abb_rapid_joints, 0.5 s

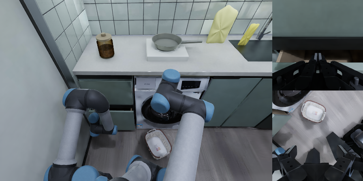R joints -204 -118 116 -89 -89 19, 325 -190 822, 0 1 -100, -67 -74 -1, 85. L joints -183 -26 115 -228 -87 -2, 643 310 391, 75 1 -66, 0 -100 -1, 1. Camera -126 -66 1496, 68 4 -73, 4 -100 -2
T_ROB_R: MoveAbsJ [-203.5,-117.5,116.4,-88.7,-89.0,18.7], vmax, fine, tool0;
T_ROB_R: g_MoveTo 84.9;
T_ROB_L: MoveAbsJ [-183.2,-25.7,115.5,-228.2,-87.4,-1.9], vmax, fine, tool0;
T_ROB_L: g_MoveTo 1.3;

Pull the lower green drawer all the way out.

T_ROB_L: MoveAbsJ [-182.9,-29.9,120.5,-220.8,-87.7,-2.3], vmax, fine, tool0;
T_ROB_L: g_MoveTo 0.0;
